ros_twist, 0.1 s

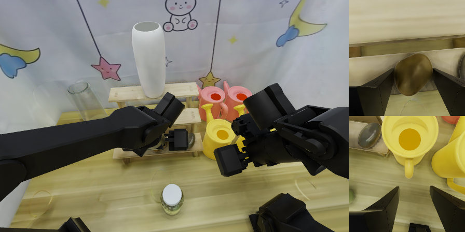R 157 -185 133, 35 6 -93, 17 -99 0, 45. L 260 38 71, 42 -5 -90, -11 -99 1, 52. Camera -12 13 532, 63 -7 -77, -12 -99 -1

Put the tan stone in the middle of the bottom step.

right_twist: {linear: {x: 0.000, y: 0.000, z: 0.000}, angular: {x: 0.00, y: 0.00, z: 0.00}}
right_gripper: {position: 0.047}
left_twist: {linear: {x: 0.000, y: 0.000, z: 0.000}, angular: {x: 0.00, y: 0.00, z: 0.00}}
left_gripper: {position: 0.017}
